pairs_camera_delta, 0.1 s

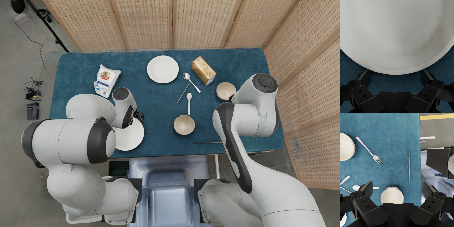R 259 17 841, -1 31 95, -5 95 -31, 85. L -220 19 1143, -2 32 95, -94 -31 9, 85. Camera 1107, 1 -32 -95

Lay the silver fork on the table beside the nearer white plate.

R: position x=+1 y=+0 z=+2 rotation rx=+0.0 ry=-0.1 rz=-0.3 grip=-4 | L: position x=+0 y=-3 z=+0 rotation rx=-0.1 ry=+0.0 rz=+0.0
